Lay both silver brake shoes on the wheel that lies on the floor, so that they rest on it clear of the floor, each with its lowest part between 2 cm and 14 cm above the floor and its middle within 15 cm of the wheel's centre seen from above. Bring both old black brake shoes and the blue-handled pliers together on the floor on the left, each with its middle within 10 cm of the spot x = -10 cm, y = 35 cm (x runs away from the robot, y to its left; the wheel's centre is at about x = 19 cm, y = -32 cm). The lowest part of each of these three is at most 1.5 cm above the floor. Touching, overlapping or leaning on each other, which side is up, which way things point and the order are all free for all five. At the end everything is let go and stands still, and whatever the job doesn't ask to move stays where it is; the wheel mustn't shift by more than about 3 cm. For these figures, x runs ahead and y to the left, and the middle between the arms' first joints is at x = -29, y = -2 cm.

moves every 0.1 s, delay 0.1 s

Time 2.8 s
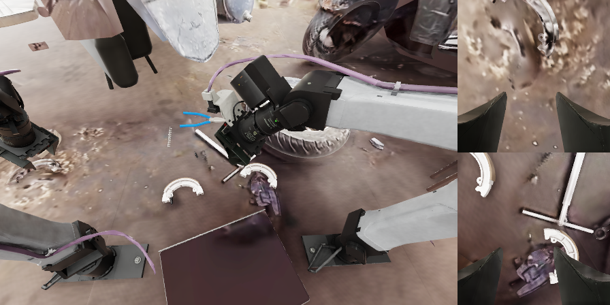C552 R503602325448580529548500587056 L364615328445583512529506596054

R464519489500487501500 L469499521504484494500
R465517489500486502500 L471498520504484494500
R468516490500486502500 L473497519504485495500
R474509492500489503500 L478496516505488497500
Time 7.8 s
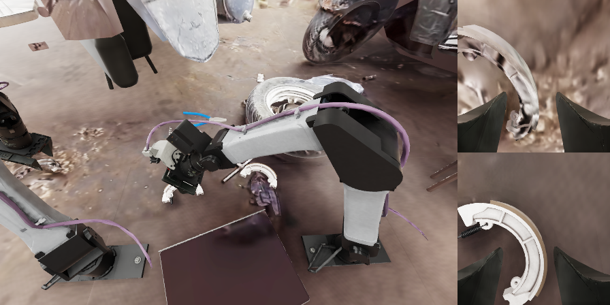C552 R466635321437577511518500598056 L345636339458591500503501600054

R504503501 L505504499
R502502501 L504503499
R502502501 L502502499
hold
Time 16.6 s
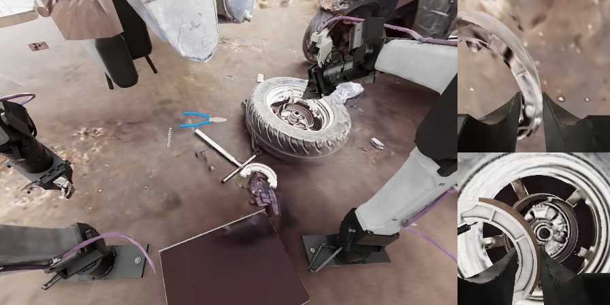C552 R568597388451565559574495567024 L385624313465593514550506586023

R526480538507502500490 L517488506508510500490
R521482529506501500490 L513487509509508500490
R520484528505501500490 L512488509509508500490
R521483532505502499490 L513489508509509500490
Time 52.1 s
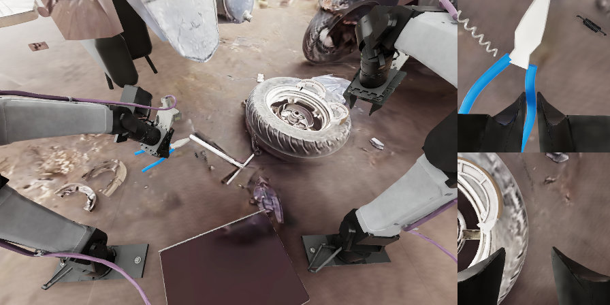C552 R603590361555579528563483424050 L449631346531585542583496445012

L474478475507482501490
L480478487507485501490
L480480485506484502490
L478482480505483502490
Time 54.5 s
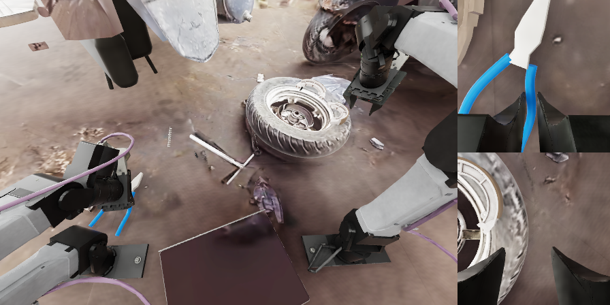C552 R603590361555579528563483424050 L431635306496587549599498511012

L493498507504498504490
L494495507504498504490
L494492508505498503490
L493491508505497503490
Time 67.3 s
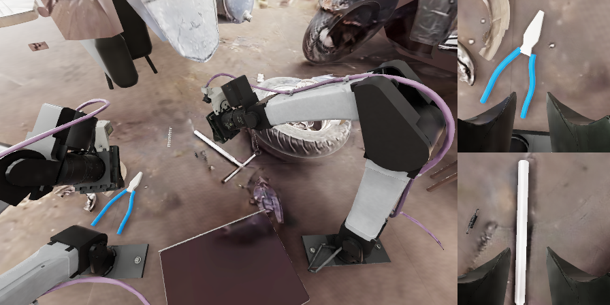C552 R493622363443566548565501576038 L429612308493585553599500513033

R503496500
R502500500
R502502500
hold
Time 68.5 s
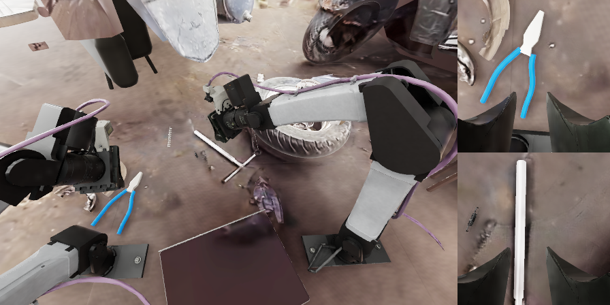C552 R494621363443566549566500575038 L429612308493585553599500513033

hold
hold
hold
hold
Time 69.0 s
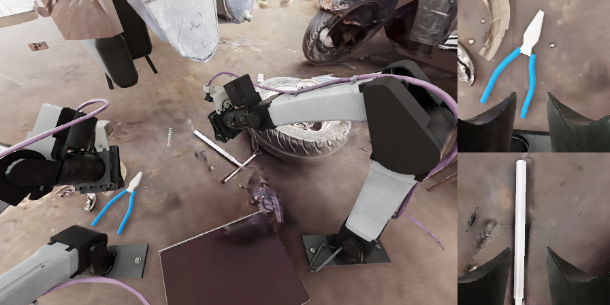C552 R494621363443566549566500575038 L429612308493585553599500513033

done
